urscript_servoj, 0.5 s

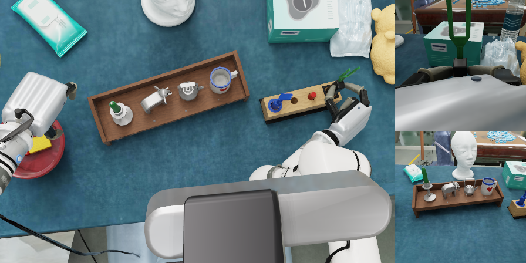R joints 70 -105 -8 -78 42 101 57, 431 -378 124, 97 12 -21, 12 -99 -3, 16, tips -6 78 129, -6 121 135, -13 89 82, -31 89 77, -50 95 73. L joints -28 -39 -55 -121 -17 16 96, 403 220 284, -4 -10 -99, 91 -42 1, 62, tips -6 53 131, -6 134 139, 6 83 82, 24 84 76, 43 90 74. Camera 210 -16 1111, 15 -2 -99, -12 -99 0
servoj([1.2294, -1.8411, -0.1360, -1.3680, 0.7303, 1.7557, 0.9986]) # right
rq_move(212) # right
set_thumb([-0.006, 0.078, 0.129]) # right
set_index([-0.006, 0.121, 0.135]) # right
set_middle([-0.013, 0.089, 0.082]) # right
set_ring([-0.031, 0.089, 0.077]) # right
set_little([-0.050, 0.095, 0.073]) # right
servoj([-0.4839, -0.6785, -0.9642, -2.1191, -0.2936, 0.2745, 1.6687]) # left
rq_move(95) # left
set_thumb([-0.006, 0.053, 0.131]) # left
set_index([-0.006, 0.134, 0.139]) # left
set_middle([0.006, 0.083, 0.082]) # left
set_ring([0.024, 0.084, 0.076]) # left
set_little([0.043, 0.090, 0.074]) # left

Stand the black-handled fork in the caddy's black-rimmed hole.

servoj([1.2121, -1.8848, -0.1507, -1.3013, 0.7202, 1.7313, 0.9875]) # right
rq_move(255) # right
rq_move(79) # left
